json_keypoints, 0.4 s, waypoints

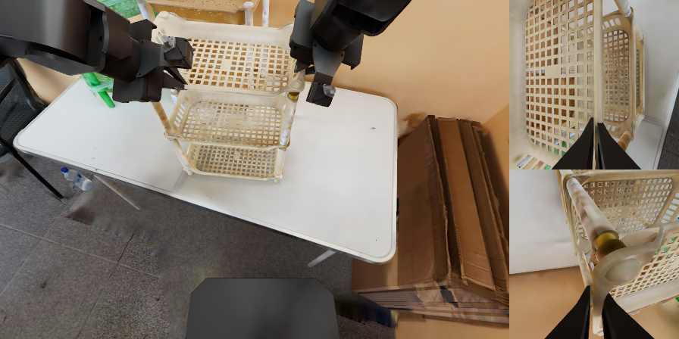R 569 -54 335, 41 24 -88, 7 95 30, 10. L 533 153 328, 43 -46 -78, -84 11 -53, 3. Base. Camera 219 26 586, 50 0 -87, 0 -100 0
{"right": {"points": [519.8, -82.9, 440.6, 567.9, -68.4, 330.5, 570.1, -39.5, 339.5]}, "left": {"points": [480.7, 207.8, 421.6, 522.9, 154.4, 322.1, 542.4, 151.9, 334.4]}, "base": [0.0, 0.0, 0.000]}

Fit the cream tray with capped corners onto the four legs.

{"right": {"points": [520.1, -82.5, 437.3, 568.6, -62.9, 328.9, 570.1, -43.9, 334.9]}, "left": {"points": [481.0, 208.1, 419.8, 524.8, 154.7, 321.2, 541.6, 152.5, 331.8]}}
